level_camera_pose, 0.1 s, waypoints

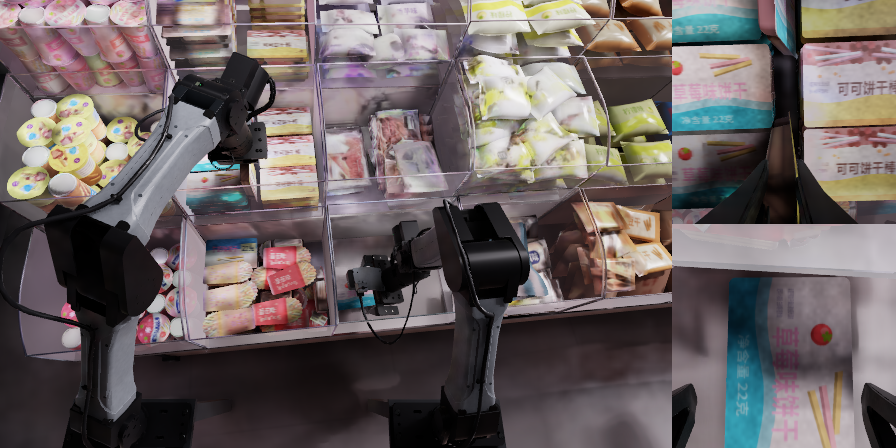R 137 937 219, -49 87 -10, -17 2 98, 98. L -136 659 423, -1 95 30, 100 -2 10, 17. Camera 971, 6 92 39, 100 -7 0
R534734305451587490483502598098 L466665356499595530600498510017

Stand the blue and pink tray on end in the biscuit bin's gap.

R534737306451587491484501599098 L466668355499596526599498511010
